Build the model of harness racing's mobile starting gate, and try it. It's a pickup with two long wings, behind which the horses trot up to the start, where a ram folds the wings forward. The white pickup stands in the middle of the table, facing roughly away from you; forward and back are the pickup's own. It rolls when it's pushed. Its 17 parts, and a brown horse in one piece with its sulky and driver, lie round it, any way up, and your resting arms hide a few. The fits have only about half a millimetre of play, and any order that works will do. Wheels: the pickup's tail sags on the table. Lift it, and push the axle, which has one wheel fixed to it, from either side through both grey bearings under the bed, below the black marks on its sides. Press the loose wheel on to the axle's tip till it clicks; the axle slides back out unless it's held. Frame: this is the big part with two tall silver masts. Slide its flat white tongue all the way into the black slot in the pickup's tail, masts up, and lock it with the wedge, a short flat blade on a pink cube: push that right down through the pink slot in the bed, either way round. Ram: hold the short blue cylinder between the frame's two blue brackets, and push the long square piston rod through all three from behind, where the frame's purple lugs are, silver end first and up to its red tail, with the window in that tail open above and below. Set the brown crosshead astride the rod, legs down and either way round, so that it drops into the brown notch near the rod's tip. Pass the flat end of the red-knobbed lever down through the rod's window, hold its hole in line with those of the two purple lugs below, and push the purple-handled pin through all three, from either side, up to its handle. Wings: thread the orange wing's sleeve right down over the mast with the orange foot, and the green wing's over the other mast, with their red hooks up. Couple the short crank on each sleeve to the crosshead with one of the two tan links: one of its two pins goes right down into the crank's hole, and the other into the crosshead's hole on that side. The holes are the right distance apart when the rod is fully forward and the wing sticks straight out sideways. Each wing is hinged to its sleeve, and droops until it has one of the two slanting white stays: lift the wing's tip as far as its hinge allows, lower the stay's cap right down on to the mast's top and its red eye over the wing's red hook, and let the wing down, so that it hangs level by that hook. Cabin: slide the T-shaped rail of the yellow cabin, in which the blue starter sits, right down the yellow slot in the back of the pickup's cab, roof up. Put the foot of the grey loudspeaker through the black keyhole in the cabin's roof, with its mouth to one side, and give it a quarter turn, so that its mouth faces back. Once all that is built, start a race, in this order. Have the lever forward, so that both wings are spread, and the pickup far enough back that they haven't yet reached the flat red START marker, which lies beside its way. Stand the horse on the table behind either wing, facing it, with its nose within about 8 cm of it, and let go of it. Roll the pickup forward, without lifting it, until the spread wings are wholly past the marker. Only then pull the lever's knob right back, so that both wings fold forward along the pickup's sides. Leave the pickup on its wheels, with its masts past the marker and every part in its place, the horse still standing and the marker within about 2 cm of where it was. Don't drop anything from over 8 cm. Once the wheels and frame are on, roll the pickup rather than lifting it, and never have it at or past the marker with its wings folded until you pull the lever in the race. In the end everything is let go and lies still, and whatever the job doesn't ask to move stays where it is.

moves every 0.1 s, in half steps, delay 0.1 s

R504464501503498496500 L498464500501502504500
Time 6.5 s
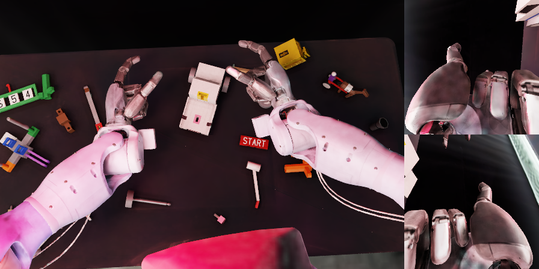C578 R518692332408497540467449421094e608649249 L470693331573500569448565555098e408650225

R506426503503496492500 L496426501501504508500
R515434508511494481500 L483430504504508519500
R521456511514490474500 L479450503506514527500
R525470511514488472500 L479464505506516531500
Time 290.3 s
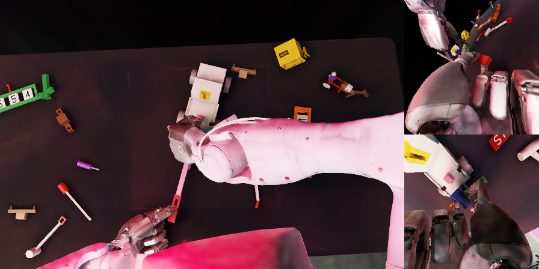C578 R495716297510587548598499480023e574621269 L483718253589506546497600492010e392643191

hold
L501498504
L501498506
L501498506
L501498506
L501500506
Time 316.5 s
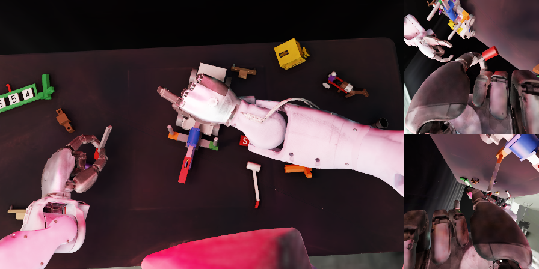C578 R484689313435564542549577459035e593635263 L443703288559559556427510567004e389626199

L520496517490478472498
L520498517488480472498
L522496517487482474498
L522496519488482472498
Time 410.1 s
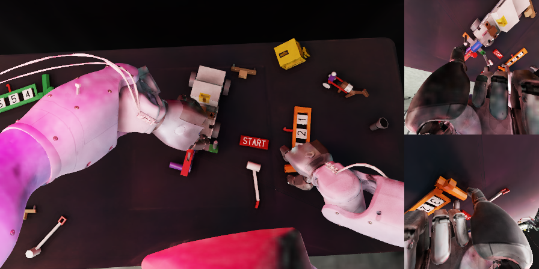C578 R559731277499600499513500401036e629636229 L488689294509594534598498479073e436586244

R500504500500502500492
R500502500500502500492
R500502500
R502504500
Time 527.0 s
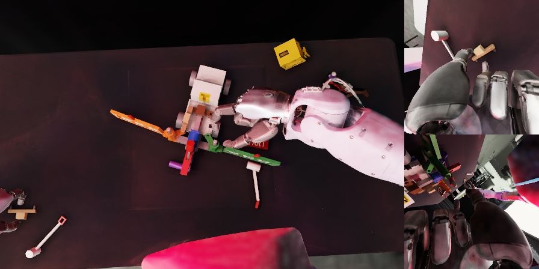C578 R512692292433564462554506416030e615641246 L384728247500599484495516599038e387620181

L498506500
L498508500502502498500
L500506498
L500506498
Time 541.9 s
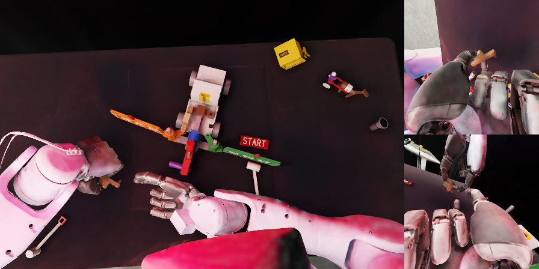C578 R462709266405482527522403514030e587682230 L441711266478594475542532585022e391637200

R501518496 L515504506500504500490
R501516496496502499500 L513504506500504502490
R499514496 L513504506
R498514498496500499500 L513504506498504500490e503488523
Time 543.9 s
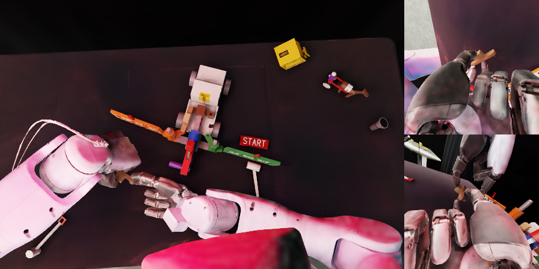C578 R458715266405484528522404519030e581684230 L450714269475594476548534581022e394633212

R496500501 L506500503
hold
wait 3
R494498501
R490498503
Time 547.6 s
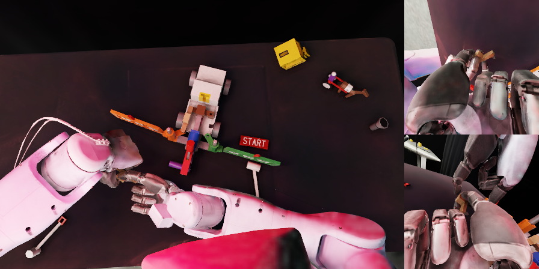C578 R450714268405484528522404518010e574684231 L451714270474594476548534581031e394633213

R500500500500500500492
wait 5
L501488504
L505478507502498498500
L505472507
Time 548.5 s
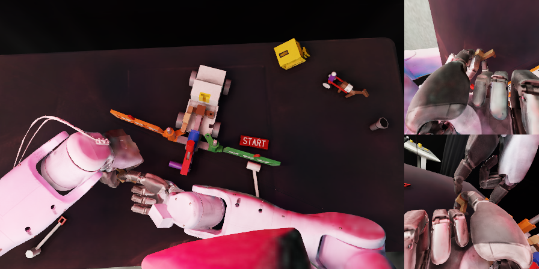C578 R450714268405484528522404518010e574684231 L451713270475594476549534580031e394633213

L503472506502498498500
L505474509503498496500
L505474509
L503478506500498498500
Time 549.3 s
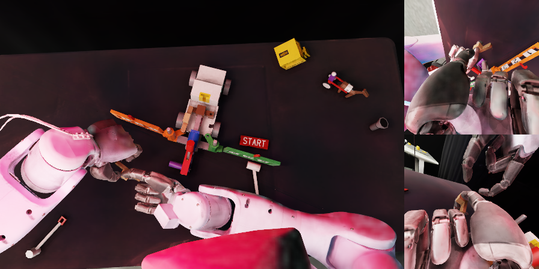C578 R455706269407480530525404515010e579683231 L455697273492598482546520587031e391628207

R557450526509510507492 L503452510516482472500
R556452532509510509492 L503460510516482472500
R537466525507506507492 L501476508511488481500
R518480517504504503492 L499490504506492489500
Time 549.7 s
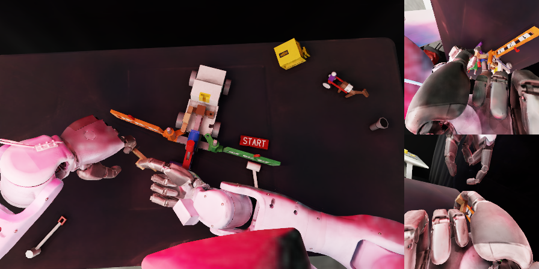C578 R466695275410472534532405506010e589681230 L457687276514599494537501593031e388625198

R512480514504504503492 L501494504506494489500
R512480516 L499496504505494491500
R512480516504502503492 L499496504505492491500
R512484514503504504492 L501494504505494491500
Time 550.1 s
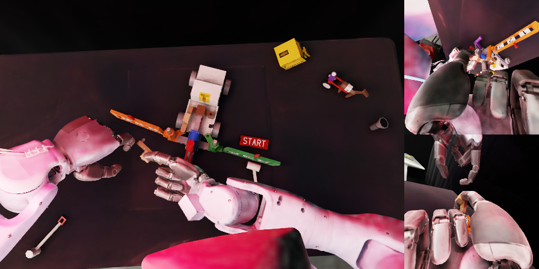C578 R469691278412469535534406503010e591680230 L457685277522597499532494594031e388624195

R510484515 L501498504505494491500
R508482517502502502492 L501500504505494491500
R508480519504502503492 L500500502505494491500
R508480517504504503492 L500500502505494491500
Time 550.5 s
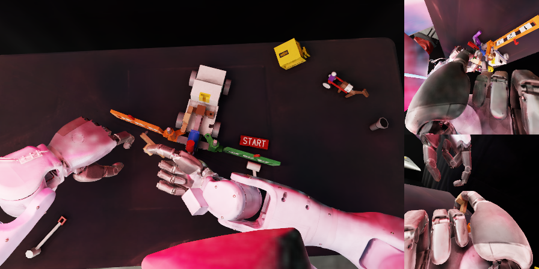C578 R471687282413467536536407500010e592679231 L458685277530595504528488595031e388624192

R508480517 L499500504505492491500
R508484517502502502492 L501500504505494491500
R506484519502502502492 L501500504505494491500
R505482521502504502492 L501500504505494491500
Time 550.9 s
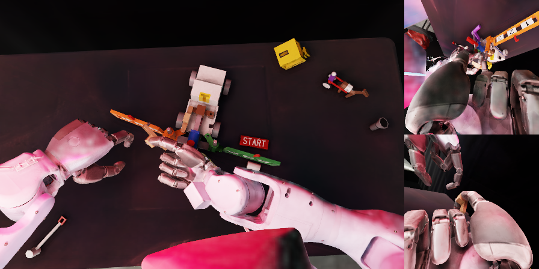C578 R472683285414464537538407498010e593678232 L459685278536593509523482596031e388624191

R505482521504504503492 L499500504505494491500
R505482521 L499502504505494491500
R505482521502502502492 L499502504503492490500
R506486519501502504492 L502500502503494490500
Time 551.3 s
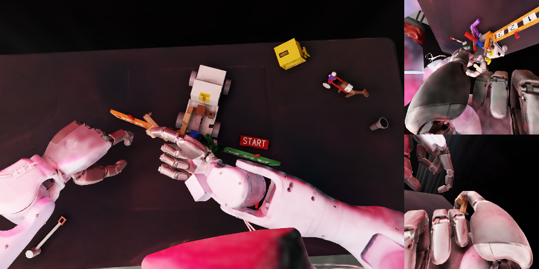C578 R473679290416462538539408495010e593678233 L459684279543589514517477596031e387624189

R504484519501502504492 L502500502505494491500
R503482521504504503492 L502502502505494491500
R503482521 L499502504505494491500
R503484521502502502492 L499500504505494491500
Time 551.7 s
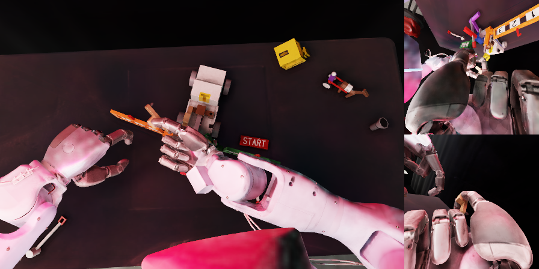C578 R474676294417459539541409492010e592677234 L460684280549585519511472595031e387624189

R503484521502502502492 L501500504505492491500
R502484518502502502492 L501502504503494490500
R501492510 L503500506508490483500
L507500509514484474500
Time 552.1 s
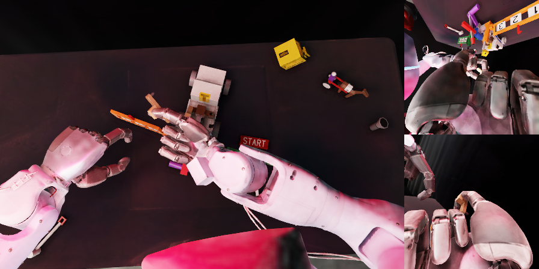C578 R475673298419458540542410490010e592676236 L461684281555580526504467594031e387625189

L507498509514482472500
L507494509516484472500
L507490509516484470500
L507488507514484470500
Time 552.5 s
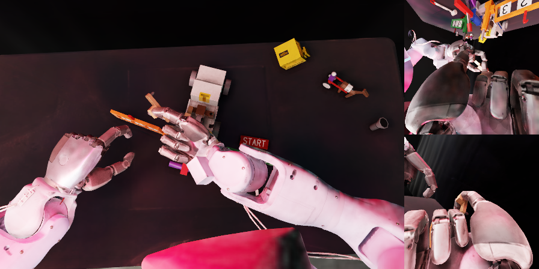C578 R475673298419458540542410490010e592676236 L462682283566563542484458589031e388627190

L507484509514484472500
L509482509514484472500
L509480509516484470500
L509480509516484472500
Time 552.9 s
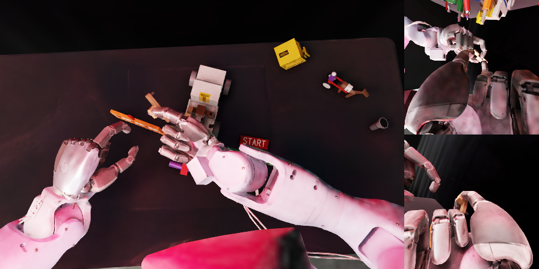C578 R475673298419458540542410490010e592676236 L464678286572541556463454581031e389633192

L505490505508490485500
L502496502506490483500e517560466
L505488507509488479500
L505494505507490481500
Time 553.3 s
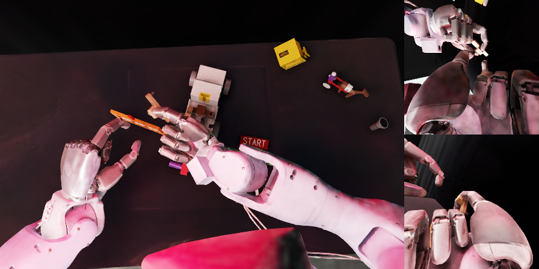C578 R475673298419458540542410490010e592676236 L465674287571525565449454573031e392644189

L507494507506492487500
L509494509506494489500
L509494509505494491500
L507496507503494492500e524538485
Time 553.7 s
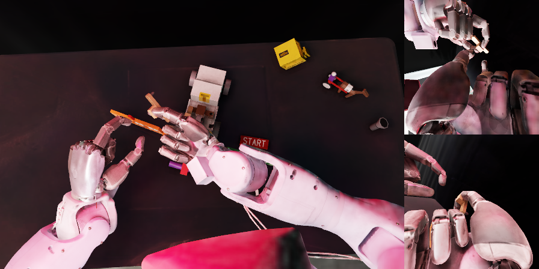C578 R475673298419458540542410490010e592676236 L467672289570515570441456568031e397654186

L505498507501496494500
L507500507
L507500507502500498500
L505500507e526534483
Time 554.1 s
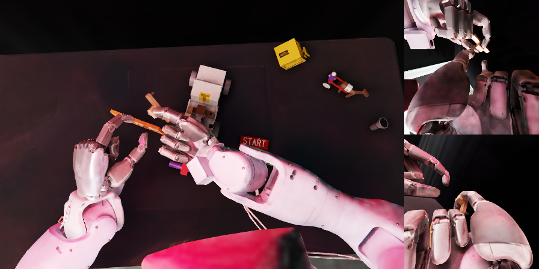C578 R475673298419458540542410490010e592676236 L469672291569511572438457566031e400660184

L505500507500498498500e529538476
L505502505
L503500504
L503500504e522524485
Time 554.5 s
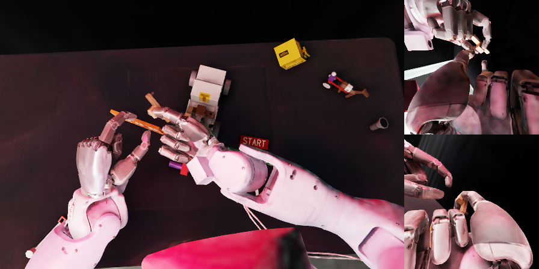C578 R475673298419458540542410490010e592676236 L470672292568510572437458565031e404665182

L503502504500500498500e531532480
L505502505
L505500505
L505500505e526522489
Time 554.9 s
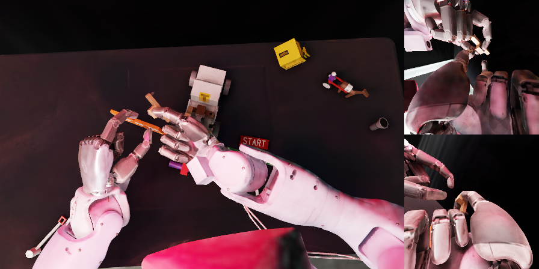C578 R475673298419458540542410490010e592676236 L471672293568509573437458565031e409669179

L505502507e532528484
L505502505
L503500504
Le515512494
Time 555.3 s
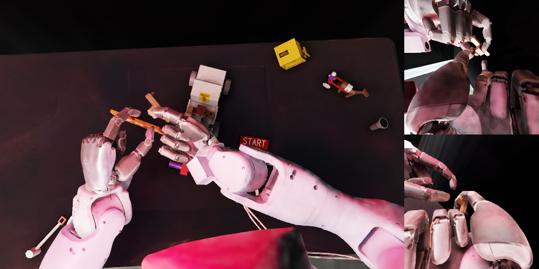C578 R475673298419458540542410490010e592676236 L472672294568509573437458565031e413673178

Le515512494
hold
hold
hold
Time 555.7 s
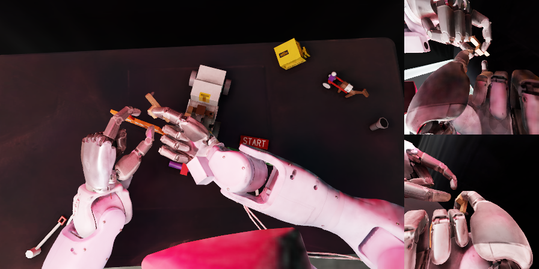C578 R475673298419458540542410490010e592676236 L472672294568509573436458565031e415674177

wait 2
L505502505
L509502507
L509500509
L507502509e525518497
L507502507498498500500e527518494
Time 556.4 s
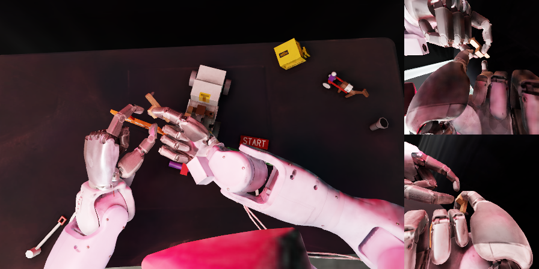C578 R475673298419458540542410490010e592676236 L473672296568509572437458565031e416675178

L505502505
L503500506
L503500504
L505502505
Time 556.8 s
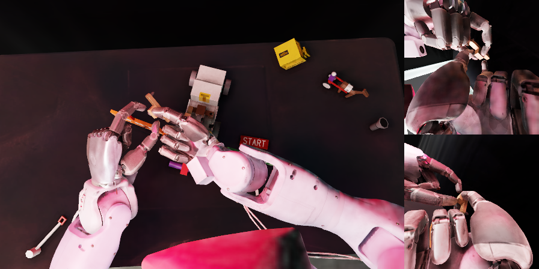C578 R475673298419458540542410490010e592676236 L474672297568510573436458565031e419678178

L505502505e516510498
L505500505e517510496
L505500505
L503500504498500502500
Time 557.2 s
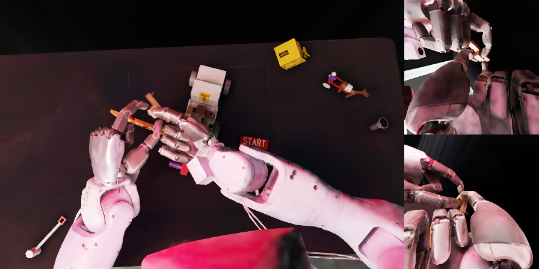C578 R475673298419458540542410490010e592676236 L475672298568510573436459565031e421679178

L503502504
L503502504
L505500505
L505500505
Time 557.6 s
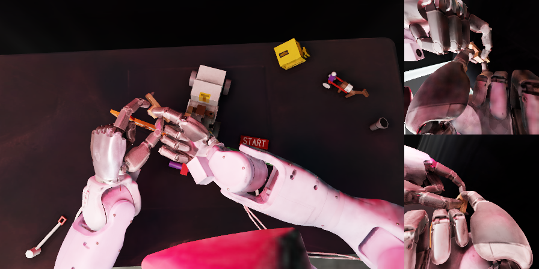C578 R475673298419458540542410490010e592676236 L476673299568511573436459565031e422679179

L503500504
L502502502500498500468e510506497
L502502500500498500468e508506497
L500502500498500500482
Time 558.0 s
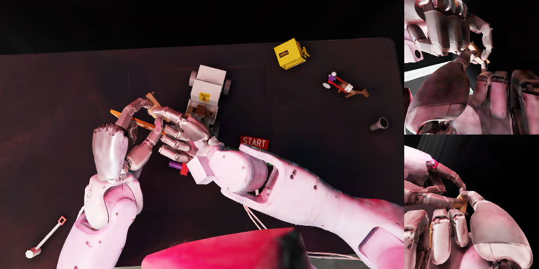C578 R475673298419458540542410490010e592676236 L477672299567511573436458565020e423680180

L500500500498500500482
L500500500500500500482
hold
hold
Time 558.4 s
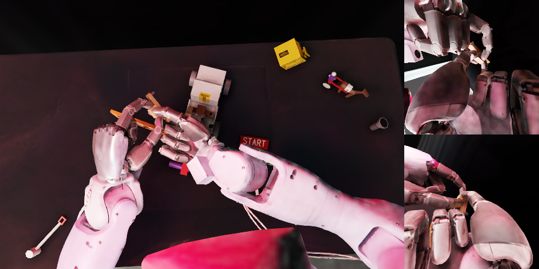C578 R475673298419458540542410490010e592676236 L477673299567511573436459565020e423680179

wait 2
R500500500500500500520
R500500500500500500520
R500498500500500500514
hold
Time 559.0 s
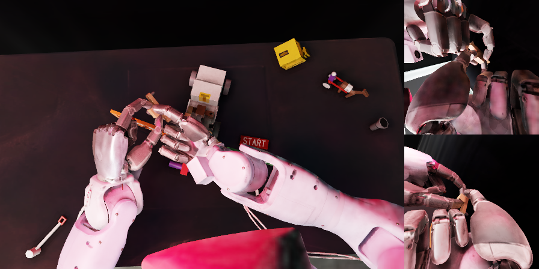C578 R475673298419458540542410490024e592676236 L477673299567511573436459565020e423680179

hold
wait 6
R508506497
R519510492
R523514493
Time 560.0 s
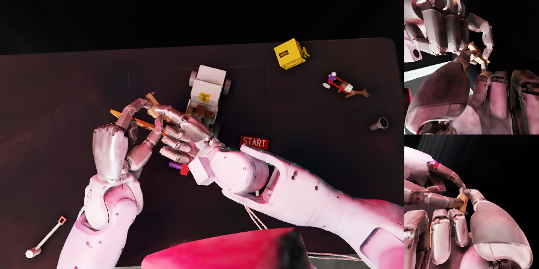C578 R476673297419458540542410490025e593676235 L477673299567511573436459565020e423680179

R523512495
R522508503
R521506511
R516500518
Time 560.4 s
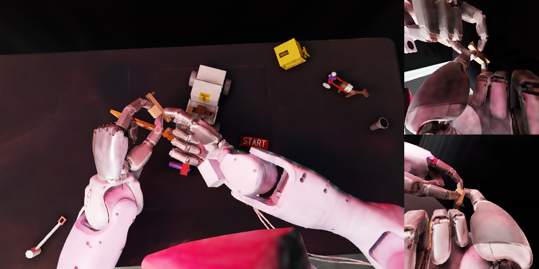C578 R481675297419458540542410490025e596675234 L477673299567511573436459565020e423680179

R511496524
R509494523
R507494523
R507492525
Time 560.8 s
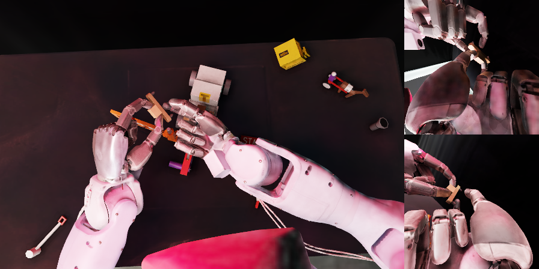C578 R483674302419458540542410490025e597674235 L477673299567511573436459565020e423680179

R505492525
R505492525
R505492523
R507490523 L508510501493504509490
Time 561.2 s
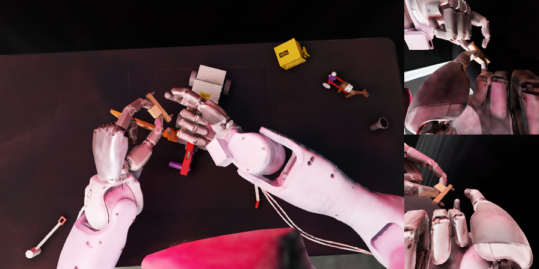C578 R484672307419458540542410490025e597673237 L477673299567511573436459565020e423680180

R507490523 L516518502487508518490
R507490523 L518518502487508520490
R505492523 L518518502487508520490
R507490523 L518518502487508520490
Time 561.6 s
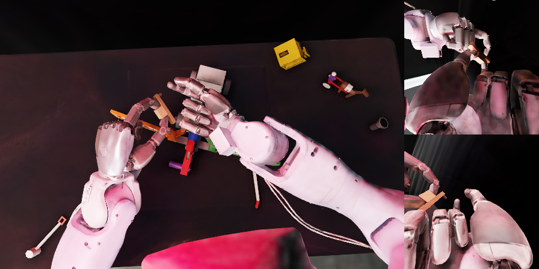C578 R486670312419458540542410490025e597671239 L480676300568526568445457571020e420678181

R507488521 L518518502487508520490
R511486520 L514514502490506517490
R513486520 L510510503492504513490
R513486520 L510510501494504511490
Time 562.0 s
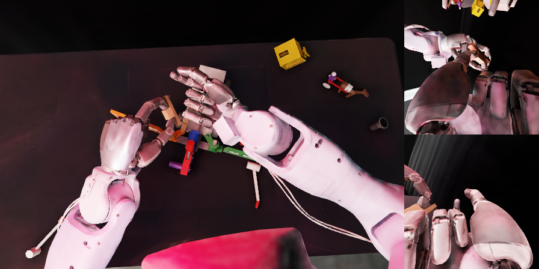C578 R487667317419458540542410490025e597670241 L483680300567540562454457578020e417677184

R514484518 L510510501495504509490
R509490511 L504506501495502505490
R510490501 L504504501497502506490
R517484496 L506506501497502508490
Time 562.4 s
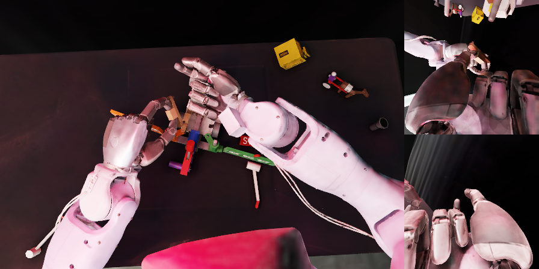C578 R490664319419457540542410490025e598668242 L485682300566547559458457580020e416676185

R521482495 L506506501495502507490
R519484494 L506506501495504507490
R519484494 L506506501495504507490
R519482494 L506506501495502507490
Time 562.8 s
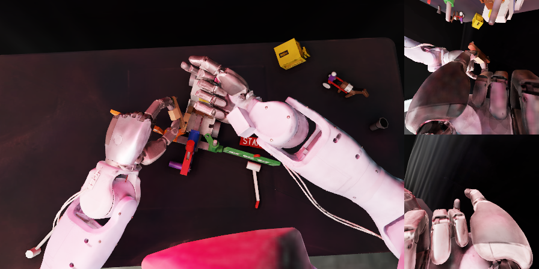C578 R494660318419457540542410490025e601666241 L486683300564552556463457582020e415675187

R517484490 L510510501492504511490
R516486484 L516516502490506517490
R512494489 L512510502492504513490
R510494489 L512510502492506513490
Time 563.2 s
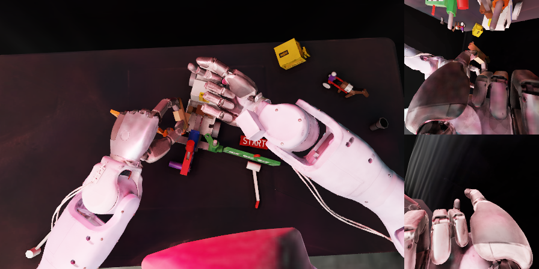C578 R497657316419457540542410490025e605665239 L489686301561561551469459586020e415675190

R512490483 L516518502489508519490
R515490482 L518518504487508520490
R515490482 L518518502487508520490e493488539
R507496491 L518518502487508520490e492486541
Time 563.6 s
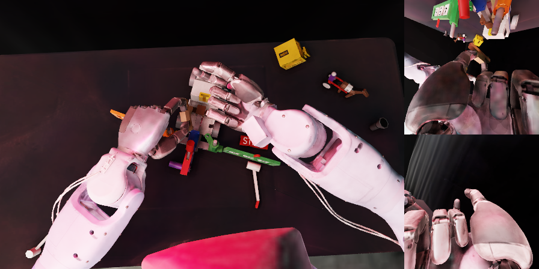C578 R499654312419457540542410490025e608664237 L492690301554573542479463591020e415674195

L518518504487508522490
L520518505487508520490
L520518503487506520490
L520518503487506520490
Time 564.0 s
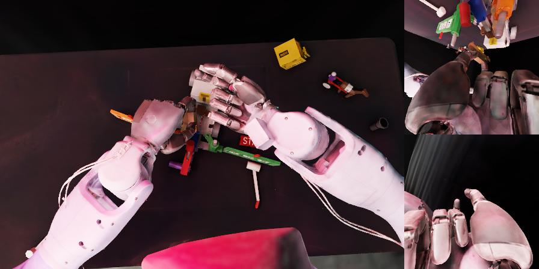C578 R500654311419457540542410490025e609663237 L496695301544584531490470595020e415672204

L520516503487508520490
L518516502487508520490e510488546
L518516504487508520490e512486546
L512510504492506511490
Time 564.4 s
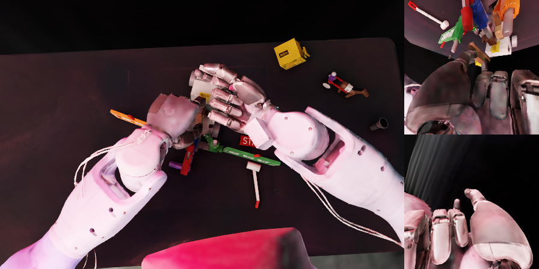C578 R500654312419458540542410490025e609664237 L499699302531593520499479598020e418671212

L512508502495504509490
L514512500490506513490
L514510502492504513490
L512510502494504511490
